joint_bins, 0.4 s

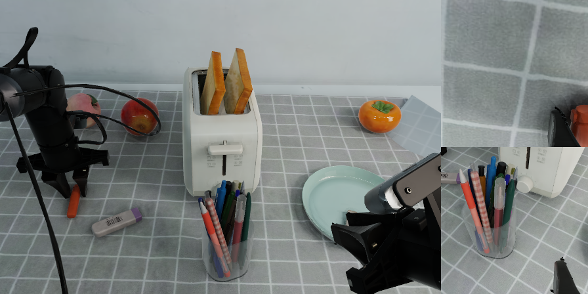R joints 33 60 -29 -3 8 2, 260 -130 181, 68 43 -59, 54 -84 0, 20. L joints -2 133 -106 -2 66 -11, 464 273 12, -1 -1 -100, 13 -99 1, 23. Camera 16 29 525, 74 -3 -67, -1 -100 3

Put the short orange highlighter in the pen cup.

128 128 128 128 128 128 50 127 129 126 129 129 127 31
